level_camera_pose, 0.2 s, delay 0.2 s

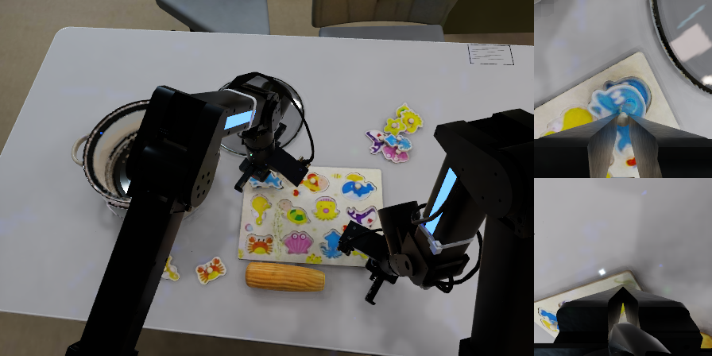R 173 827 241, -10 95 29, -54 19 -82, 0. L -54 810 427, 0 100 -1, 55 0 84, 11. Camera 850, -5 89 46, 100 6 0
R543707310490595529446519418000 L487702357500600499555500584011

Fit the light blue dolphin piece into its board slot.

R544708307491597524446516417000 L487704357500600500556500583000
